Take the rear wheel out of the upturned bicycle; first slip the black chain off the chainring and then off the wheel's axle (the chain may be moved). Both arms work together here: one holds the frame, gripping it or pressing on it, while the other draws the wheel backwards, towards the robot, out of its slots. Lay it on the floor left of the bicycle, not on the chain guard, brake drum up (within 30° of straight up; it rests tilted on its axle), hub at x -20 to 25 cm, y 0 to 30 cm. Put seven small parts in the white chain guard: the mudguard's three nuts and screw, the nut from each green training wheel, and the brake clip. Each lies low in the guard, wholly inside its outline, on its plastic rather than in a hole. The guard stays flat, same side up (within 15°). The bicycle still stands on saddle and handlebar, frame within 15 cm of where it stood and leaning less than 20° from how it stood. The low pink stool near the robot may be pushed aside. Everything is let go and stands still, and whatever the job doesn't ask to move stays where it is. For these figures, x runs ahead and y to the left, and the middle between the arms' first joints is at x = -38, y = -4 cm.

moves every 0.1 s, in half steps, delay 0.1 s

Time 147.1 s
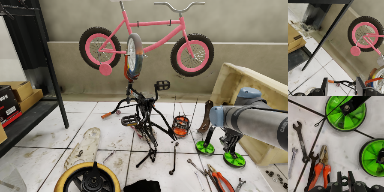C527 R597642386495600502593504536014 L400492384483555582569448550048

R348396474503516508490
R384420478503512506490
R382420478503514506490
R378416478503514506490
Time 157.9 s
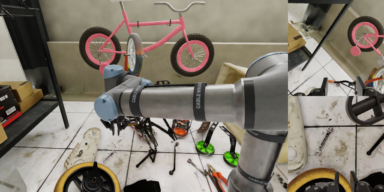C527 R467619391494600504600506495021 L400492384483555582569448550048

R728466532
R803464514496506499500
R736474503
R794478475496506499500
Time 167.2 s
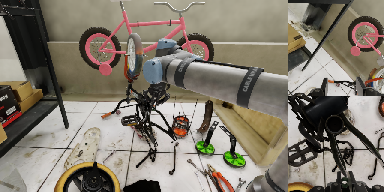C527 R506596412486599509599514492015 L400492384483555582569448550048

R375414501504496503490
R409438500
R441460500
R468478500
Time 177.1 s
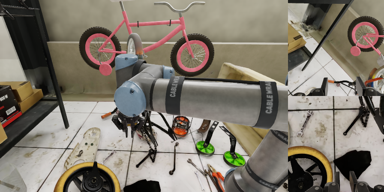C527 R481606372499600501600501494019 L400492384483555582569448550048

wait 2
R507500507500504500500
R522500529500518502500
R548502565499540504500
R581506606497566506500
R618510643497590508500
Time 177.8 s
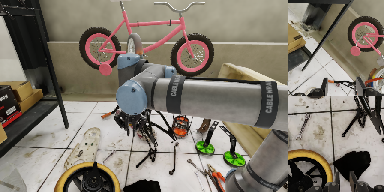C527 R484606375498600501599502487019 L400492384483555582569448550048

R659514670497614508500
R701514690497632510500
R666512649497606508500
R694512649499616508500
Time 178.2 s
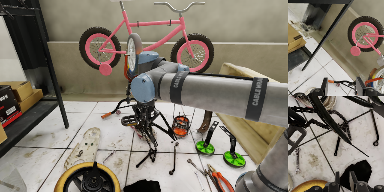C527 R501608394496600501584504447019 L400492384483555582569448550048

R723512645499624510500
R683510611499600508500
R715510609499612510500
R737512600499618510500
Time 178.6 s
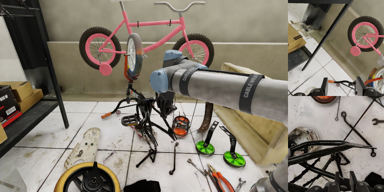C527 R524609411493600503550506414019 L400492384483555582569448550048

R694510574499594508500
R713510567499600508500
R717510555499600510500
R718510543501600510500
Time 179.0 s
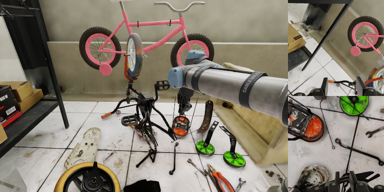C527 R550611421492599506509507401019 L400492384483555582569448550048

R701508533501590508500
R659506521501570506500
R606504510499546504500
R562504504500528502500
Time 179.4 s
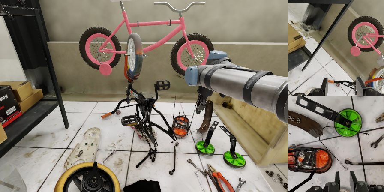C527 R573612426491599510472507404019 L400492384483555582569448550048

R532502502500514502500
R516500502500508502500
R508500501
R504500501
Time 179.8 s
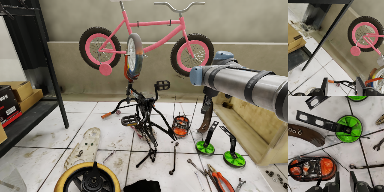C527 R579612426491599510463506407019 L400492384483555582569448550048

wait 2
R506510517
R517540553500506500500
R539590604500514500500
R564648654500524502500
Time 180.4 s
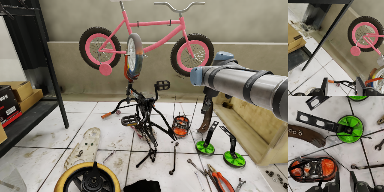C527 R580614428491599510462506408019 L400492384483555582569448550048

R592706688500530502500
R581676652500526502500
R597708650500528502500
R573656605500520502500
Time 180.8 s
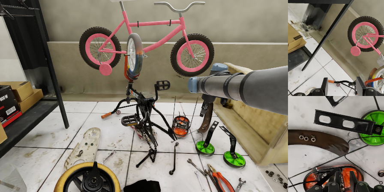C527 R588634448491599511452505412019 L400492384483555582569448550048

R585680602500522502500
R587684590500522502500
R579664573500518502500
R558622550500514500500
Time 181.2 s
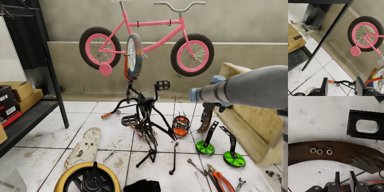C527 R598655461492599511444505417019 L400492384483555582569448550048

R536578529500508500500
R520542515
R511520508
R505510505
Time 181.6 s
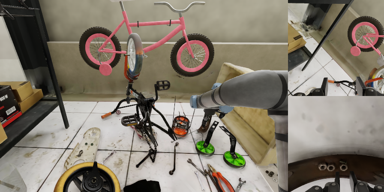C527 R604666465492599512441505420019 L400492384483555582569448550048

R504504503
hold
hold
hold
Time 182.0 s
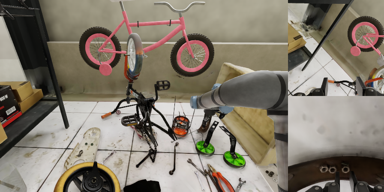C527 R604667466492599512441505420019 L400492384483555582569448550048

hold
R498502498
R498502498
R497504496
R497506496
R497506496
R497506496
R495506495
R495508495
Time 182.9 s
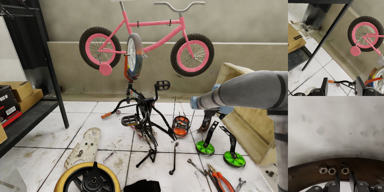C527 R605668465492599512441505420019 L400492384483555582569448550048

R495508495
R495508495
R494508497
R494508497
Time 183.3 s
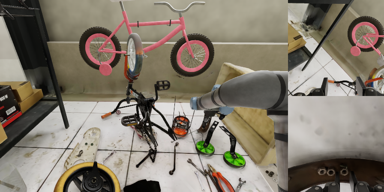C527 R604669465492599512441505420019 L400492384483555582569448550048

R496510499
R496510499
R496510499
R496510499
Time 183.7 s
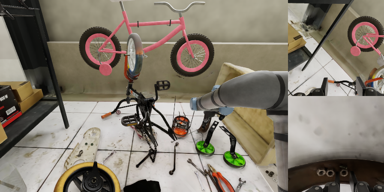C527 R604670465492599512441505420019 L400492384483555582569448550048

R496508499
R496508499
R496508499
R496510499
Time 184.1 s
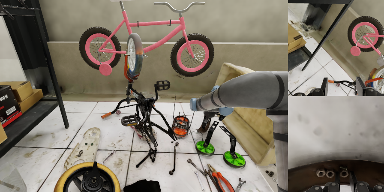C527 R604670465492599512441505420019 L400492384483555582569448550048

R496510499
R496510499
R496510499
R496510499
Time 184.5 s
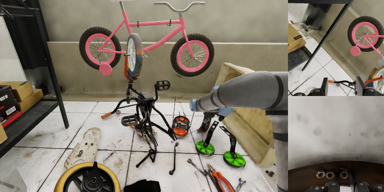C527 R604671465492599512441505420019 L400492384483555582569448550048

R496510499
R496510499
R496510499
R496510499
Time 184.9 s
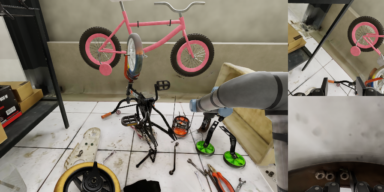C527 R604672465492599512441505420019 L400492384483555582569448550048

R496510499
R496510499
R500500500
hold
